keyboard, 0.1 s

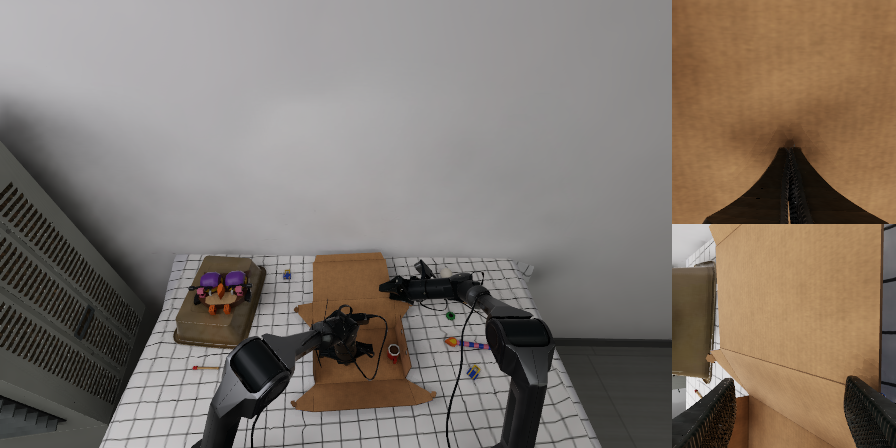R 165 841 513, -80 54 26, 58 81 8, 59. L 35 921 336, 9 100 2, 99 -9 5, 0. Camera 936, 0 73 69, 100 0 0

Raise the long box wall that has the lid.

R> d4 f2 w3 e1 L> r1
